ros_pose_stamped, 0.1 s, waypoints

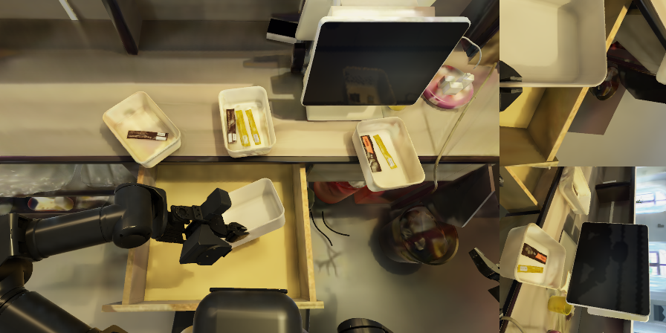R 252 -540 210, 84 46 -28, 48 -88 0, 105. L 278 1 42, 1 -76 -66, -91 -28 31, 4. Camera 151 2 867, 37 -3 -93, -1 -100 2
right_pose: {position: {x: 0.2516, y: -0.5403, z: 0.2096}, orientation: {x: -0.776, y: -0.197, z: -0.581, w: 0.148}}
right_gripper: {position: 0.1046}
left_pose: {position: {x: 0.2785, y: 0.0014, z: 0.0420}, orientation: {x: 0.768, y: -0.489, z: 0.229, w: 0.346}}
left_gripper: {position: 0.0043}

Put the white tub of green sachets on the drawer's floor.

left_pose: {position: {x: 0.2699, y: 0.0422, z: 0.0149}, orientation: {x: 0.768, y: -0.540, z: 0.228, w: 0.259}}
left_gripper: {position: 0.0000}
